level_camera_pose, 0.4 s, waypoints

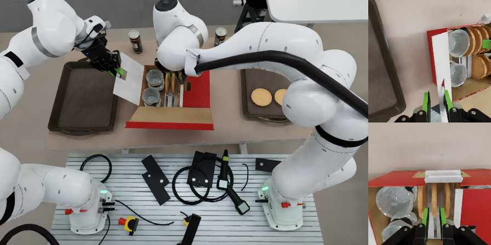R -60 812 601, -1 100 0, 100 1 -3, 22. L -271 739 558, 39 92 -8, 92 -39 -3, 25. Camera 959, -1 91 42, 100 1 0
R485703400499600500600501497022 L432685390539592492592461497025

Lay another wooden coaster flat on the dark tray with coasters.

R485710400500600500600500497021
